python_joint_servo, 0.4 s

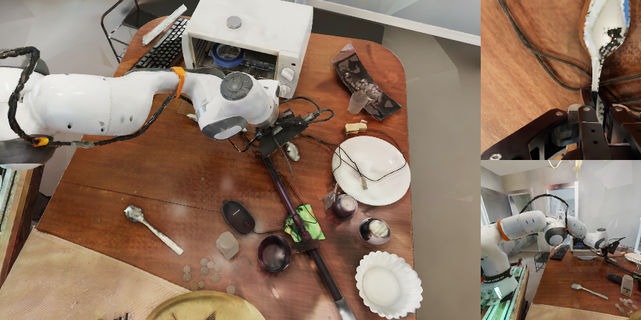R joints -6 76 24 -52 -21 151 -101, 873 132 21, 43 18 -89, -82 -34 -46, 9. Camera 711 -364 836, 3 45 -89, 100 -7 0
arm.servo_j([-0.097, 1.319, 0.413, -0.902, -0.373, 2.627, -1.769])
arm.gripper.move(0.009)

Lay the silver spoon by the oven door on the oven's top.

arm.servo_j([-0.136, 1.164, 0.409, -1.102, -0.383, 2.677, -1.712])
arm.gripper.move(0.000)
